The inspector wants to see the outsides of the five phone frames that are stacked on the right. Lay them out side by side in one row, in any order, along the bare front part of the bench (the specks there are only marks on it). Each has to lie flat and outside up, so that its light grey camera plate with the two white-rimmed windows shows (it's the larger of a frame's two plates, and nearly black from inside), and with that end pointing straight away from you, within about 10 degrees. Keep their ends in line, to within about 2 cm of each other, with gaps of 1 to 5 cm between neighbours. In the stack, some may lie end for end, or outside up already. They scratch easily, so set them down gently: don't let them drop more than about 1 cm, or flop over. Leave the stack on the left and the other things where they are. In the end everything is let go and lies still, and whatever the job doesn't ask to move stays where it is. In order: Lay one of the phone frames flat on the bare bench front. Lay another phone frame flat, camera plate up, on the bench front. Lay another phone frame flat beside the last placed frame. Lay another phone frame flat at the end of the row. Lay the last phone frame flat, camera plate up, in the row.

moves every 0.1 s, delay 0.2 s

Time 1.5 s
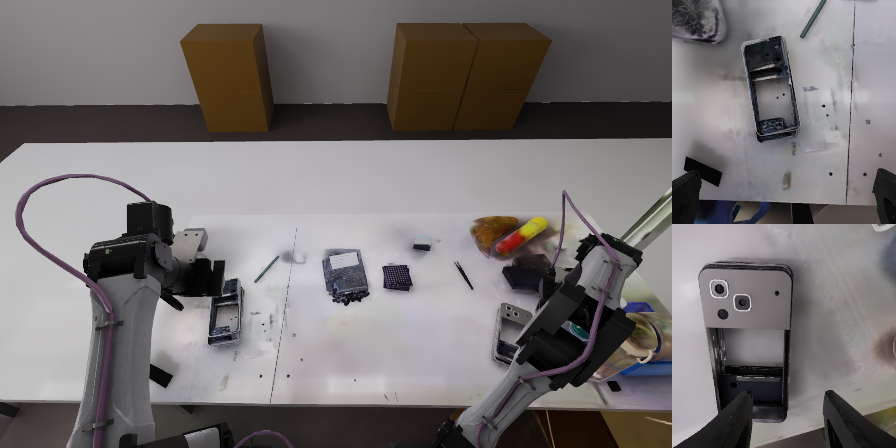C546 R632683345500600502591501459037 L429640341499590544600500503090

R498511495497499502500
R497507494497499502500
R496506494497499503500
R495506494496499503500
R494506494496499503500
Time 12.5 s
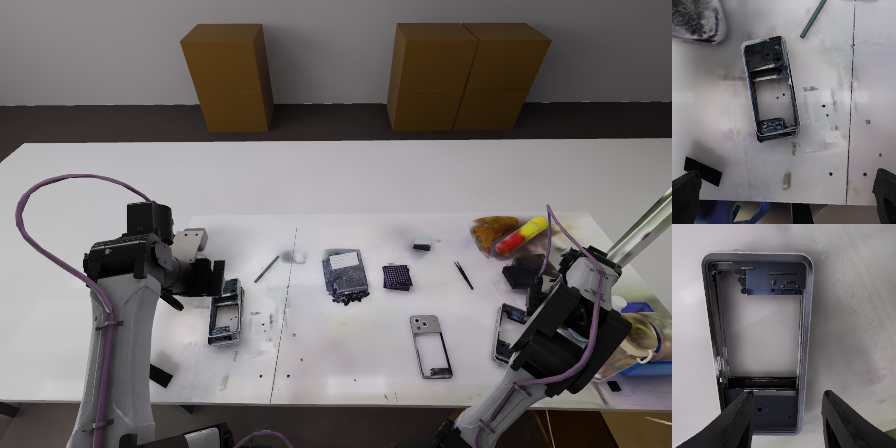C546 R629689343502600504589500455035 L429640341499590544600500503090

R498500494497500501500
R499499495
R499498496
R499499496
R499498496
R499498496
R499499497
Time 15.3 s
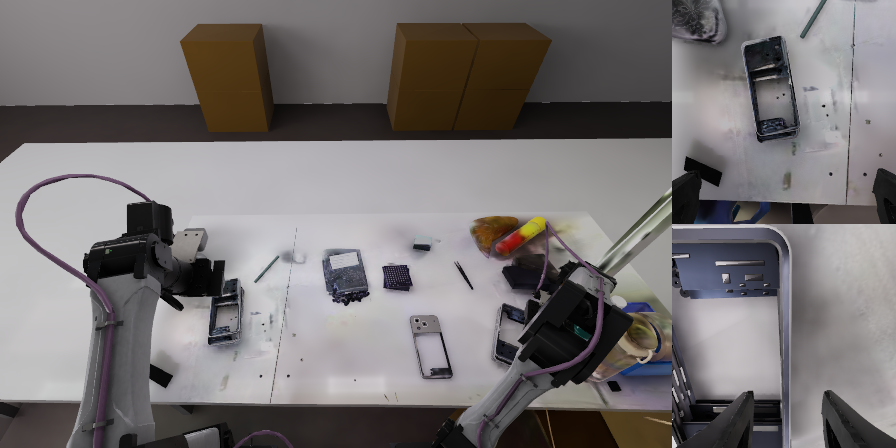C546 R629702341498600497589500455035 L429640341499590544600500503090

R500509501
R499509501499500501494
R499509501499500501494
R499507500499500501488
R499504500500500500488
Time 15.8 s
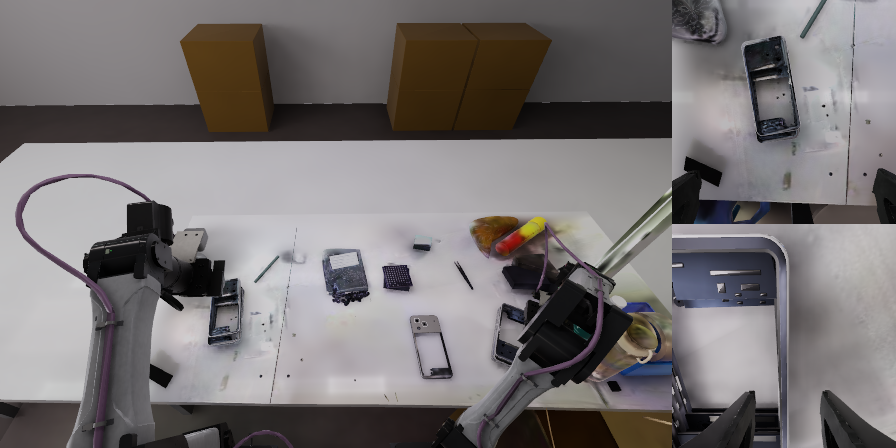C546 R630703341498600497589500455030 L429640341499590544600500503090

R499501501500500500488
R499500501500500500489
R500498502500500499490
R500498501500500500493
R501498501500500500495
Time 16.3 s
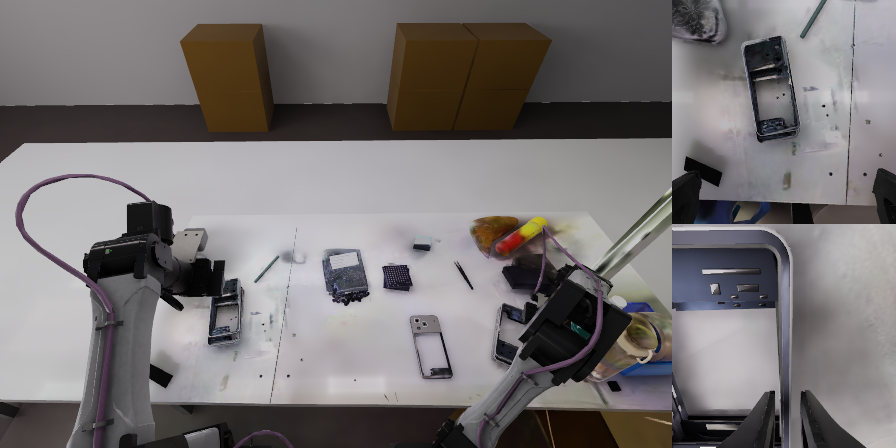C546 R629704341498600497590500456008 L429640341499590544600500503090

R501498500501501500495
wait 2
R501498501501501500504
hold
R501498500
R502494501501500499500 L503500500502499498500
R502490502502500498500 L506501500504498496500
R503478504505500495500 L514502501507496490500
R505465505507500492500 L521501501511494485500
R494446507515493489500 L532499502516492477500
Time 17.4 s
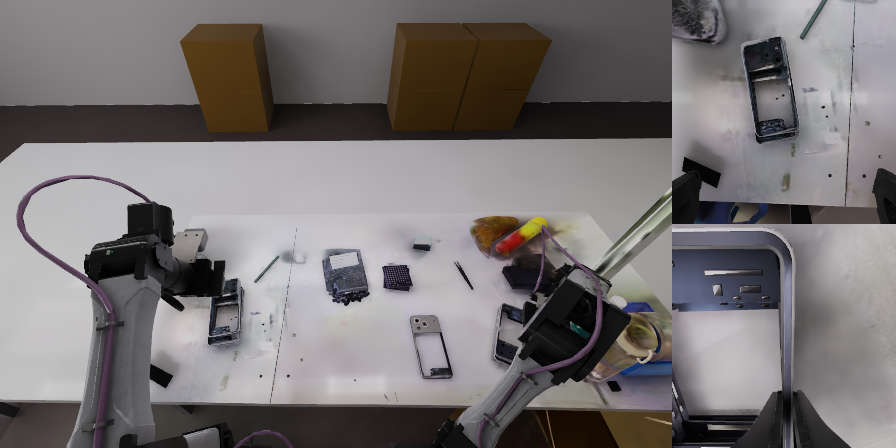C546 R629704341498600497590500456005 L430642341500589545600498504090

R481433508522485488500 L540498505520491470500
R454436507528471490500 L550498507521492461494
R436444511531460492500 L555496510521493455494
R423454513533451493500 L560494513518497450488
R420458516534447493500 L562491513516500447488
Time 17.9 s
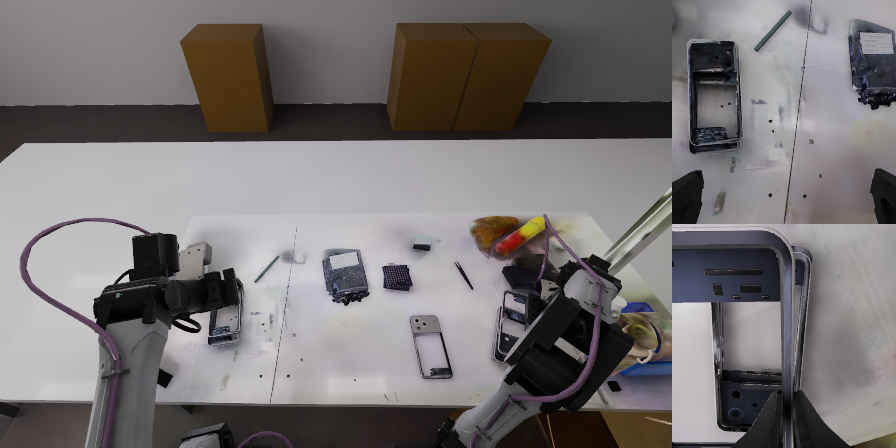C546 R619683340508598520596498473005 L443646339522576561592463513084

R420457517536445492500 L563487513512505446488
R419455517538444491500 L563485511508510446488
R416454516539443490500 L560481509505514450488
R414454514540443490500 L557480507502517453488
R412453512541444490500 L553478504500520459488
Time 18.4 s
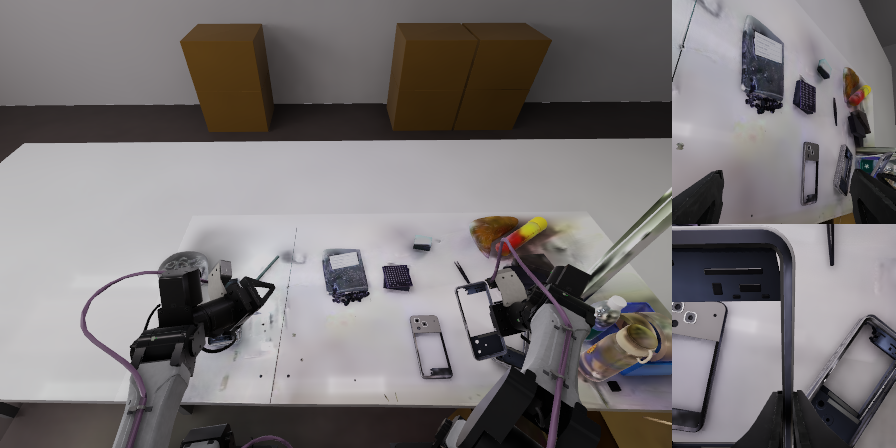C546 R588669342491582557594488533005 L465652342562545564552415509061

R412453509542444490500 L549478502499522464488
R412452506544445491500 L546479500498523469488
R412451504546446491500 L544480497497524472488
R412450502548448492500 L541481495496525476493
R413449501549449493500 L538482494496525480500
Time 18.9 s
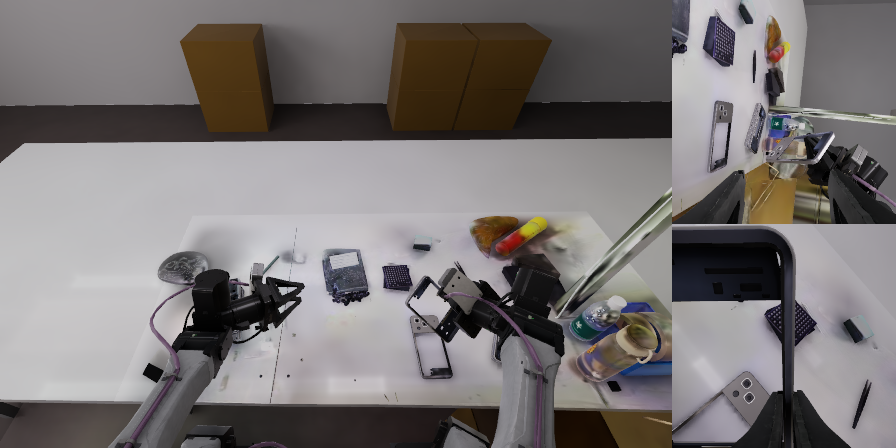C546 R555654345453554570552453571005 L484653344588518543513402514038

R416448500550451494500 L532482492497523484500
R419447500552453496500 L528483491498521488500
R430453499548459498500 L520482492500517491500
R440458499544465499500 L515481494502513493500
R458465498536475500500 L509482496504509495500
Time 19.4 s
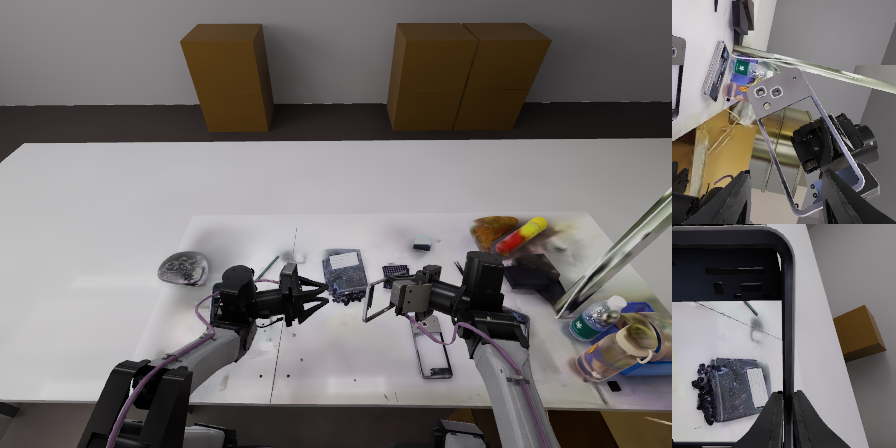C546 R521639346416525549506416553005 L497653343598504518499404526036

R470468497530481501500 L505485497505506497500
R484471497523489502500 L503488497504504498500
R491476497517493502500 L502490498504503499500
R496482497512495501500 L502492499503502499500
R497485497509496501500 L501493499504502499500
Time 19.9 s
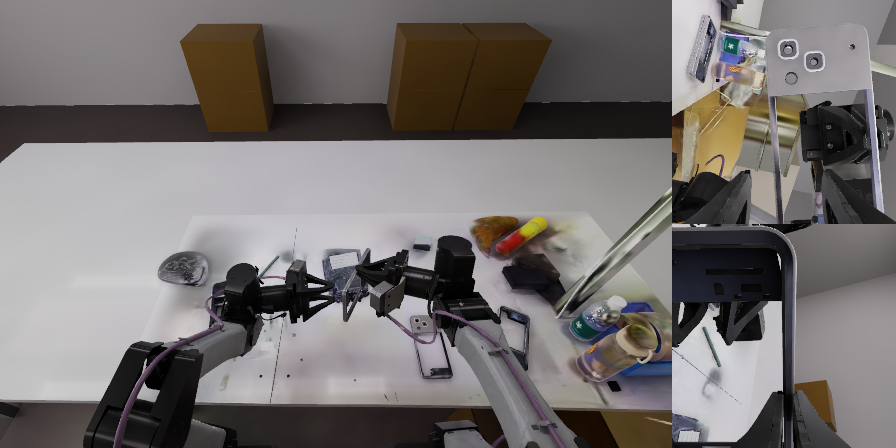C546 R510633346407515535496405530005 L499651342599500512497403526036

R497487497508497501500 L501494499503501499500
R497488497507497501500 L501497499
R497490497506498501500
R498492498504498500500
R499495498
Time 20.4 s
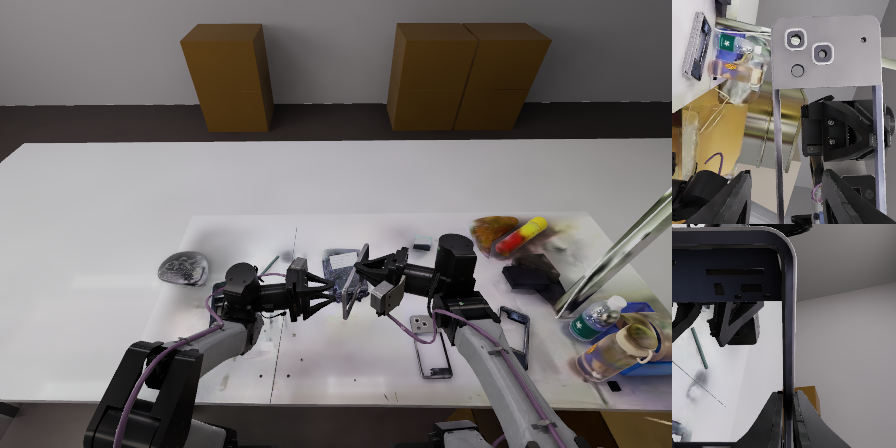C546 R510631346406512533496403525005 L499649342599499511496403523036

R500497499
hold
R500502499
R500502499
R500502500
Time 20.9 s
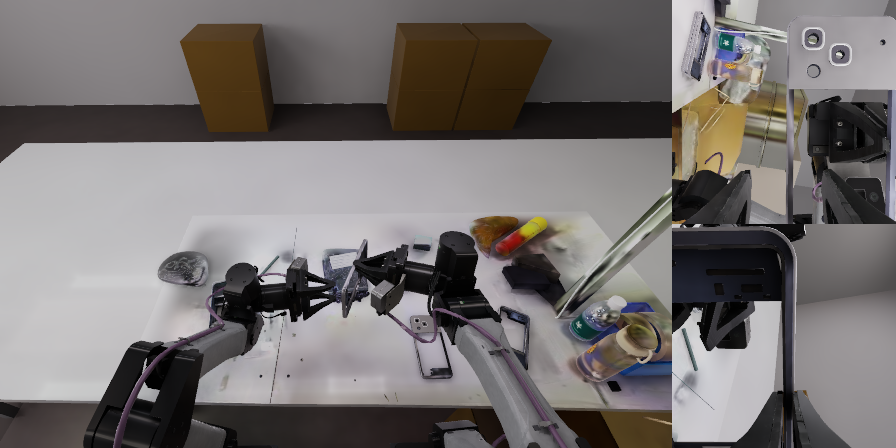C546 R509629346406511532496402522005 L499649342599499511496403523036

hold
hold
hold
hold
hold
L502499497
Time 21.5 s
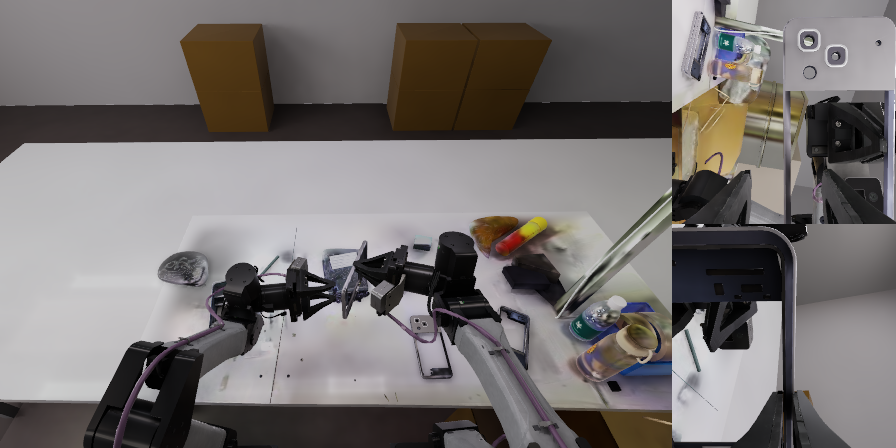C546 R509630346406512532496403523005 L500649342599499511496403523036

L505498494
L513497488500500499500
L518495483
L518496484
L514497489
L509501495499497500500
L508504497498497500500
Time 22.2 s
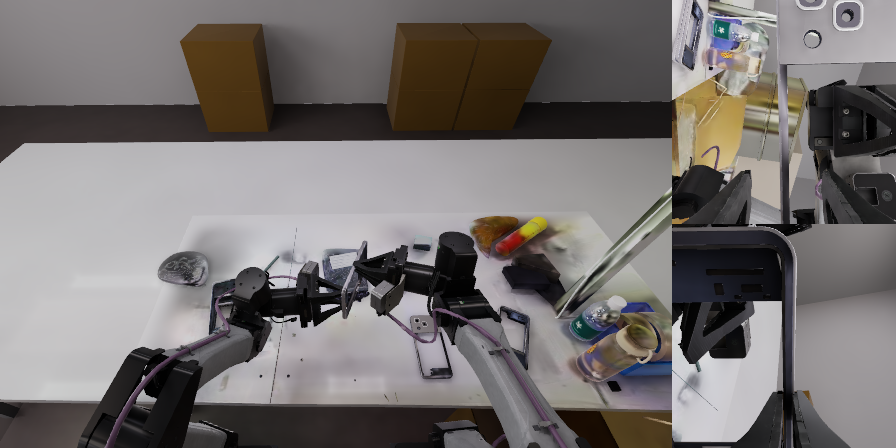C546 R509630346406512532496403523005 L507646336600497507496402521036

L504504498498497500500
L501504499
L498504499
L498504498
L498504498499499501494
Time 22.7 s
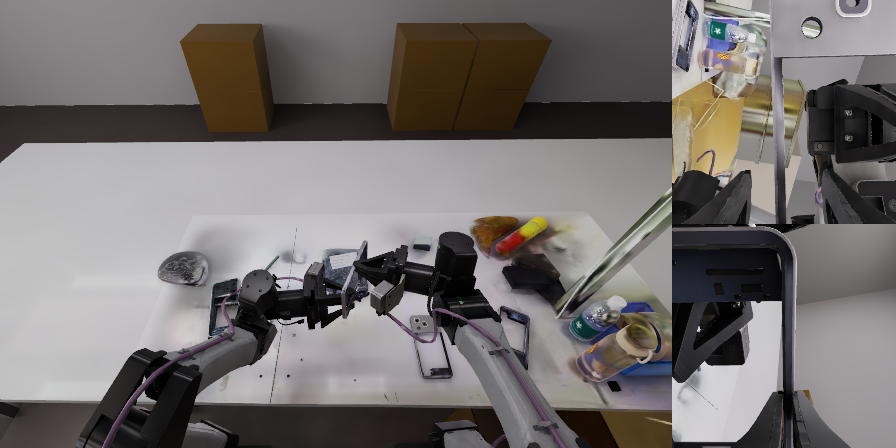C546 R509630346406512532496403523005 L509646336600497509495402521036

L498504498499499501494
L498503498499500501488
L498502498500500500488
L499501499500500500488
L500500499501500500489
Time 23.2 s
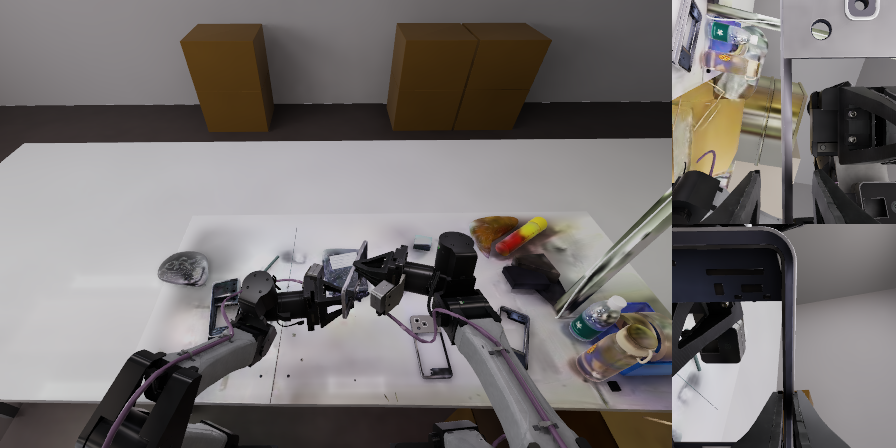C546 R509630346406512532496403523005 L509647336600498509496403523020

L500498500501500500490
L500498500501500500493
L500500501500500500495
L500501501500500500495
L500501501500500500495
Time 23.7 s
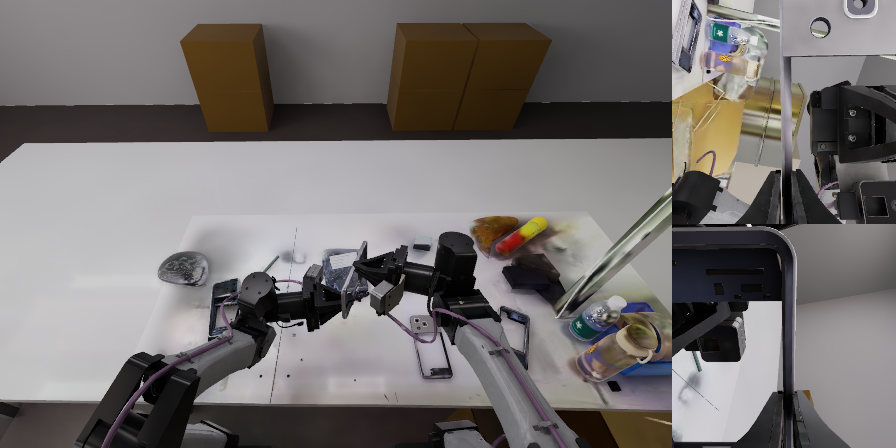C546 R509630346406512532496403523005 L509647336599498510495403523005

R501500500500500501532
R501499500501500501532 L501501500500500500504
R507499498500500500520
R513501495
R530505492493504500500 L494501503
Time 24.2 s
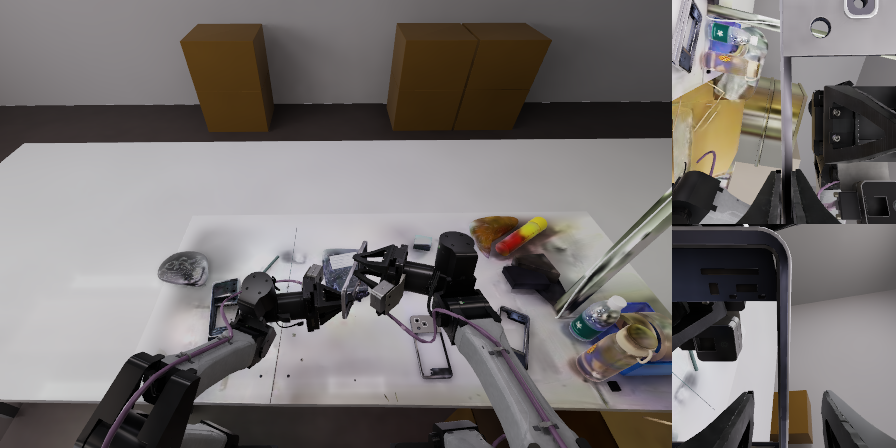C546 R509629346406511533496402521035 L509647336599498510495403523005

R545508489487508501500 L488502505
R559520490473519502500 L472510506504493502500
R564531491460527505500 L459518506508487504500
R567541492450534508500 L447533500516475514500
R569548493445539511500 L443541496524466524500
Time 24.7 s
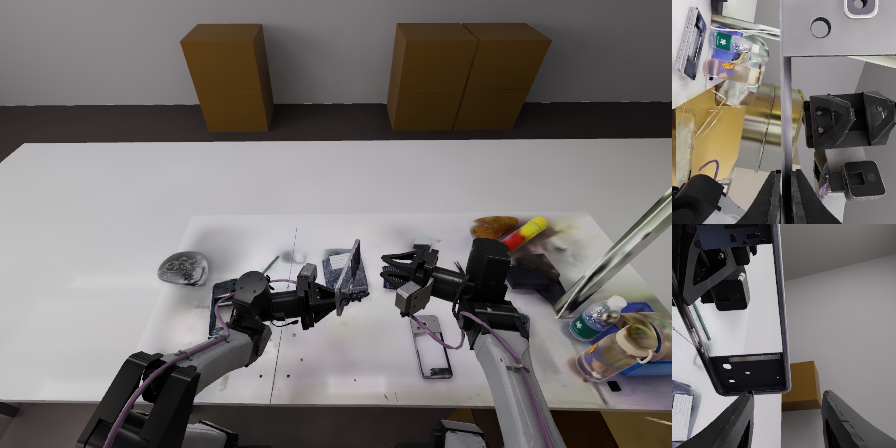C546 R529631345415517551503407536035 L501651339598499518495403522005

R571551493444542513500 L441549495526463538500
R571553492443545515500 L440559500523463548500
R572554492444547516500 L438568504516468558500
R573553491446549517500 L435578501508471565500
R575553491448551517500 L434579498501478571500
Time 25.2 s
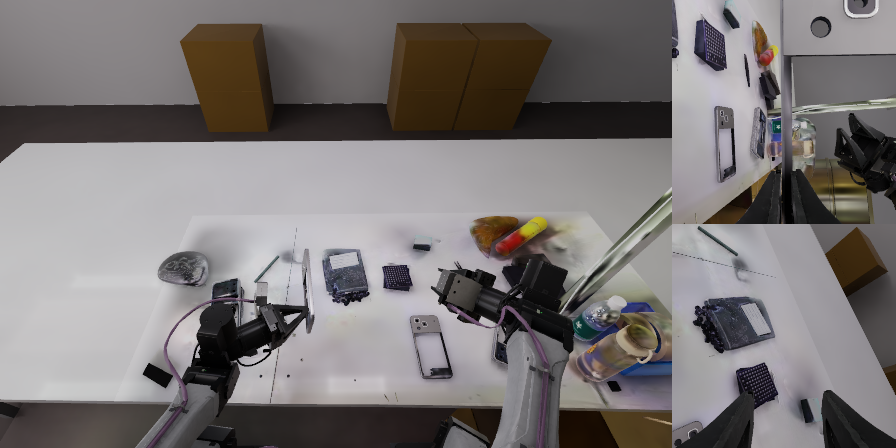C546 R559645345448546572545443569035 L480662337577519561531405491005

R577552490449553516500 L434576494496484574500
R579551489451555515500 L435574489489493574500
R581550488452557514500 L437567486484500573500
R582550487453559512500 L448562483478504558500
R583550485454559511500 L460556481475506543500
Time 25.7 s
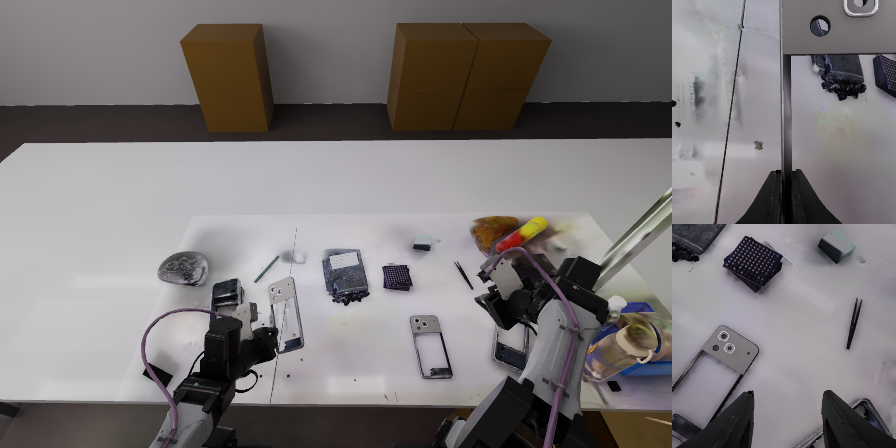C546 R591661346481580558590491542035 L458691335526568569592461503005

R582550483455559508500 L474539485480504526500
R580550480455558507500 L484524490487502515500
R560553478462547505500 L492509498494501508500
R540556477470536504500 L496504501497500505500
R514548474479523504500 L498502503498500503500
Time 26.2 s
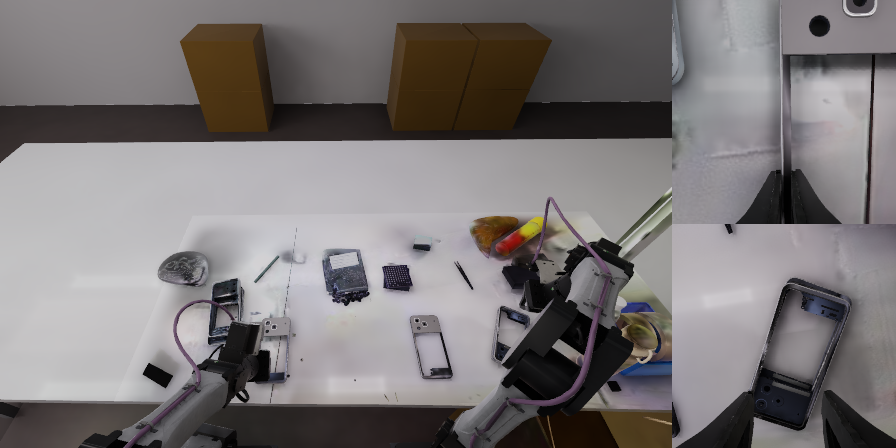C546 R626679348501598518597503475035 L449710326501590544600498502005

R504536480486514504500 L498503500497500502500
R501521486492508503500 L498503498497499501500
R498517487493504503500 L498503497497499501500
R496517487493503504500 L499503496497499501500
R494517487493502505500 L499503496497499501500
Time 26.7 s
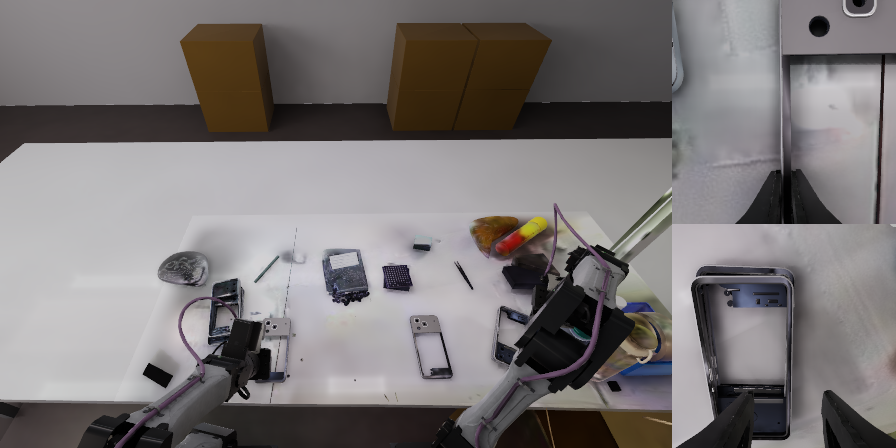C546 R630688345503600505591499458035 L449710328500590543600500501005

R494517487494501506500 L498503495497499501500
R493517487494501506500 L498503495497499501500
R493515488494501505500 L498503495497499501500
R494509491496500504500 L498503495497499501500
R497502495 L498503495497499501500
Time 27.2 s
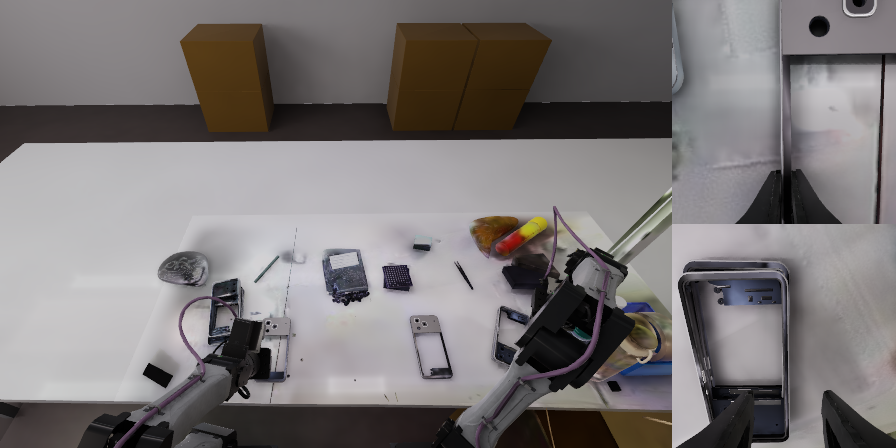C546 R630692343501600501590500456035 L449710328500590543600500501005

R498499498 L498503495
L498503495
L498503495
L498502495
L498502496
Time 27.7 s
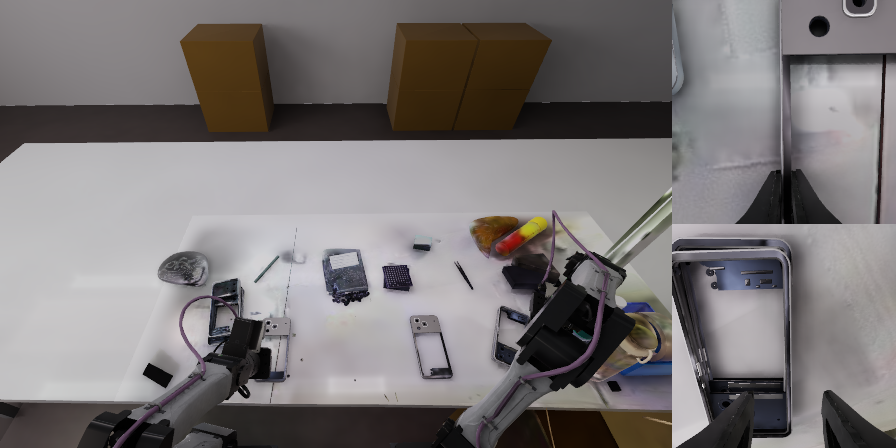C546 R629693341499600499590501456035 L449710328499590543600500501005

L498502496
L499502496
L499502496
L499502496
L499502496
L499502496
L499502496
L499502497
L499502497
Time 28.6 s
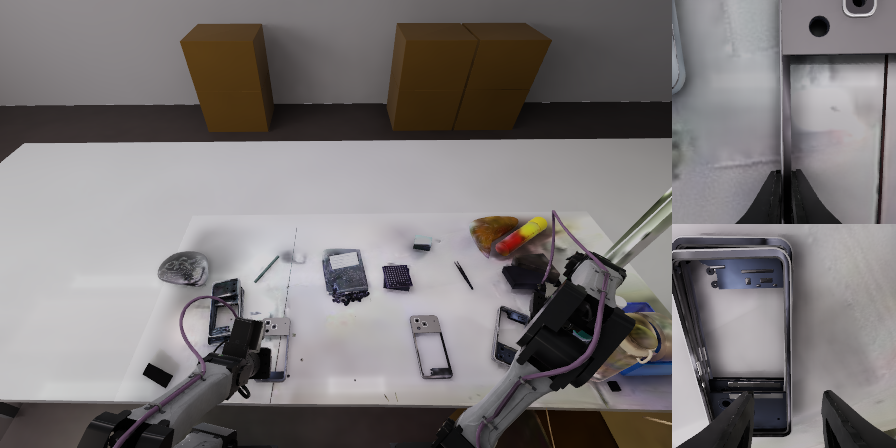C546 R629693341499600499590501456035 L448710328499591542600500502005

L500502497
L500502497
L500502498
L500502498
L500502498
L500502498
L500502498
L501502498
L501501498
L500501498
hold
R500506499 L501501499
R500512498499499500500 L502500500
R499524497498499501500 L502499500500500500519
R499532496497498501500 L501498501500500500519
R499533497 L501495503502500499513
R500500500500500500500 L500500500500500500500
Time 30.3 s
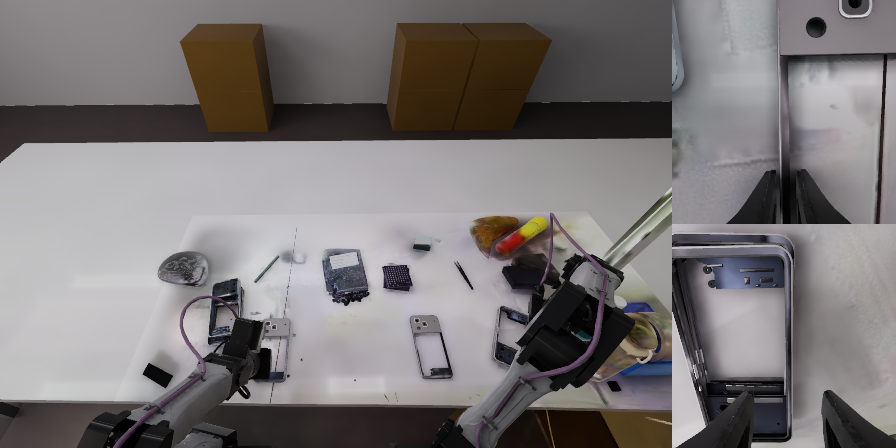C546 R628696341498600499590501457035 L449710328500591542600500500022

R500500500500500500500
R501496501
R500498500
R500498500
R501503500 L500496503502500500500
